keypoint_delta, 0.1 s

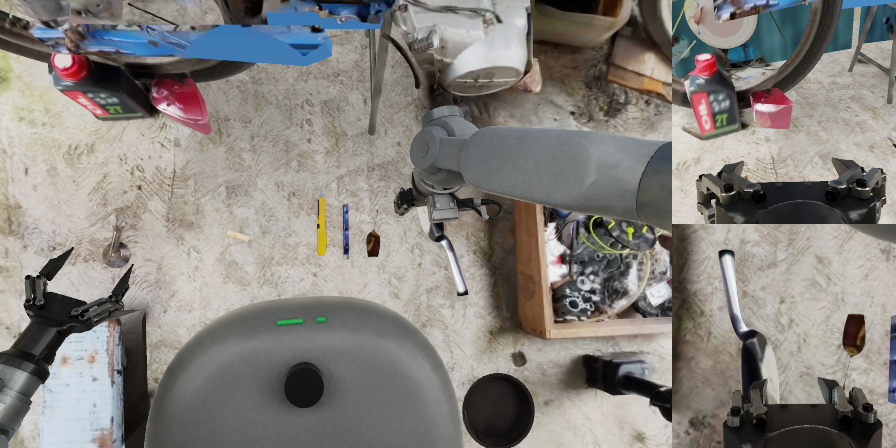R 229 802 84, 12 98 -18, -99 10 -11, 57. L -328 654 -10, 23 59 77, 96 -2 -28, 97. Camera 894, 7 99 7, 100 -7 0

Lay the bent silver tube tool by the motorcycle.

R527485517511498512504504506
